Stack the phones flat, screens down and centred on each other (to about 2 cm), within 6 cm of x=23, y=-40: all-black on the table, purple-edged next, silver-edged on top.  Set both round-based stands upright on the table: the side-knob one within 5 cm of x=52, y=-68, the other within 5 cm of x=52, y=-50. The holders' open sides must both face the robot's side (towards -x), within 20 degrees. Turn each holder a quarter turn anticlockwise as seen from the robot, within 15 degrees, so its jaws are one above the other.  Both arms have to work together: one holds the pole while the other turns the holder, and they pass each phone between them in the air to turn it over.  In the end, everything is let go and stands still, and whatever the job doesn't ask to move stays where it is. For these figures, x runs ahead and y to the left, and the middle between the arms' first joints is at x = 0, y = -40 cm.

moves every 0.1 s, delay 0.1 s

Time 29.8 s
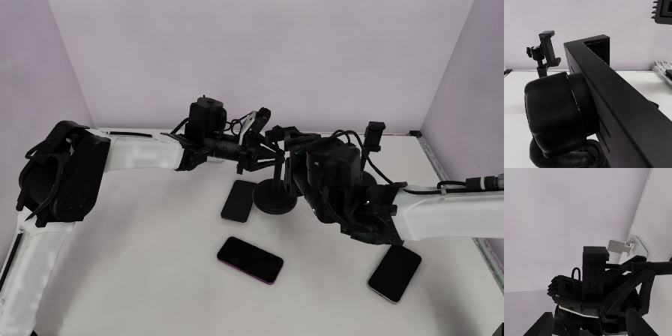C542 R520602377476515596507599487058 L520622391598516493493496400020

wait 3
R496501512501499501500
R493501523501499502500
R491501529502498503500
R493498531503498504500
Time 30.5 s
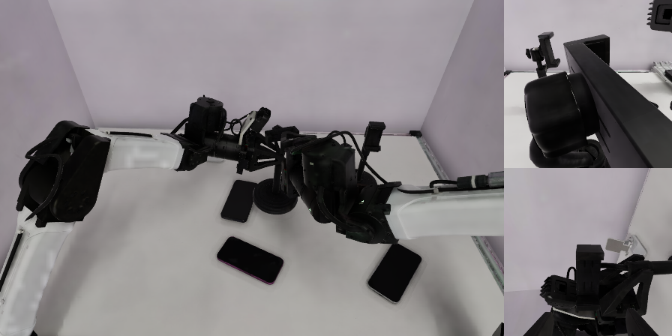C542 R518604380475516596508599486058 L520622390598516492493497400020

R495494526504498505500
R495490521504498505500
R494489518504498504500
R496490516504498503500
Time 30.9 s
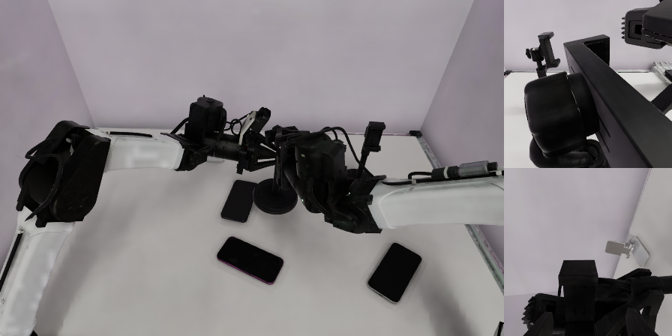C542 R516606386474516595507599486058 L520622390598516492493497400020

R498491515504499503500
R499493513504499502500
R499495513504499502500
R499495512504499502500
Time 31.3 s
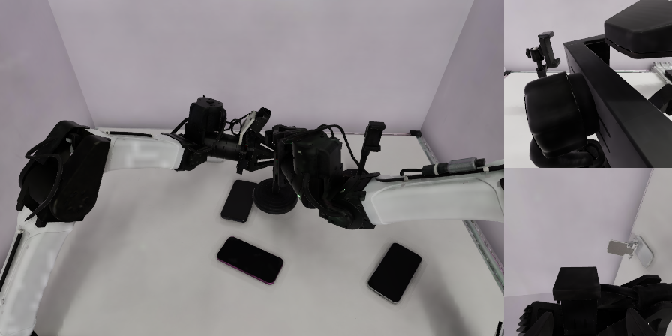C542 R515607389474515595505599486058 L520622390598516492493497400020

R500493510504499502500
R500493508503499501500 L500497500
R500493506503499501500 L500497500
R501493506 L500497500
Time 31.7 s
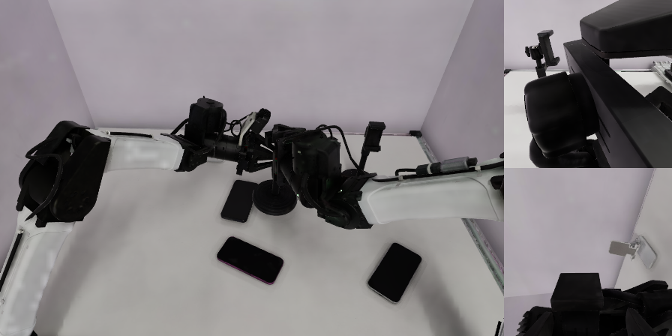C542 R514607391474513596504599487058 L520622390598516492493496400020

R501493506 L500497500
R501493506 L500497500
R501494505 L500497500
R501494503 L500498500
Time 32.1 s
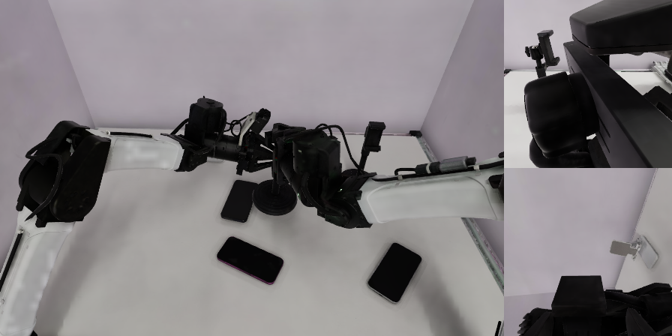C542 R515607392473512595504599488058 L520622390598516492493496400020

R500495501 L500497500
R500497500 L500497500
L500497500
L500498500
